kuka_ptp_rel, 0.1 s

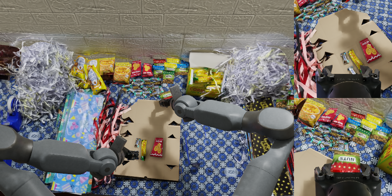R joints 26 57 -92 93 120 -18 35, 612 -105 104, 55 16 -82, 35 -94 5, 77. L joints 137 45 -67 -135 -121 7 -43, 347 88 130, 40 -26 -88, -57 -82 -1, 77. Camera 59 -3 1262, 43 1 -90, -2 -100 -2

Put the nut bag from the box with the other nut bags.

R: PTP_REL {A1 -1.94, A2 2.43, A3 1.95, A4 -5.05, A5 2.85, A6 1.73, A7 2.55}
R: GRIP(75.3)
L: PTP_REL {A1 2.74, A2 3.00, A3 -2.32, A4 0.19, A5 -2.17, A6 -4.17, A7 -3.62}
L: GRIP(76.9)
